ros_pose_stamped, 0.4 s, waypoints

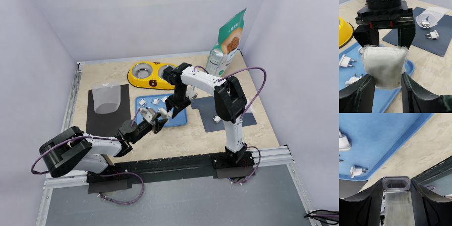R 246 -28 103, -22 13 -97, -82 -57 11, 39. L 212 15 138, 60 -80 -3, -80 -60 0, 34. Camera -190 12 889, 49 -3 -87, -10 -99 -2
right_pose: {position: {x: 0.2458, y: -0.0283, z: 0.1027}, orientation: {x: -0.875, y: 0.466, z: 0.128, w: 0.007}}
right_gripper: {position: 0.0385}
left_pose: {position: {x: 0.2121, y: 0.0151, z: 0.1377}, orientation: {x: 0.641, y: -0.319, z: 0.625, w: 0.312}}
left_gripper: {position: 0.0341}

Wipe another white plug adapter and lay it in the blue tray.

right_pose: {position: {x: 0.2436, y: -0.0303, z: 0.1671}, orientation: {x: -0.880, y: 0.457, z: 0.092, w: 0.084}}
right_gripper: {position: 0.0000}
left_pose: {position: {x: 0.2121, y: 0.0151, z: 0.1396}, orientation: {x: 0.638, y: -0.318, z: 0.628, w: 0.313}}
left_gripper: {position: 0.0000}
